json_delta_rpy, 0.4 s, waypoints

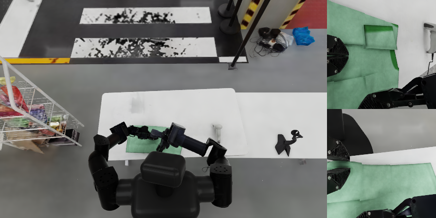R 265 44 62, -29 41 -86, 92 -13 -38, 12. L 378 58 22, -11 -76 -63, -99 15 0, 0. Camera 7 -4 1405, 41 0 -91, -4 -100 -1

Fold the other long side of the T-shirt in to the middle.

{"right": {"position": {"x": 60.0, "y": -8.4, "z": 34.7}, "rotation": {"roll": 0.7, "pitch": 3.7, "yaw": -0.1}, "grip": 0.00}, "left": {"position": {"x": 0.2, "y": 1.7, "z": -1.9}, "rotation": {"roll": 0.4, "pitch": 0.1, "yaw": 0.3}}}
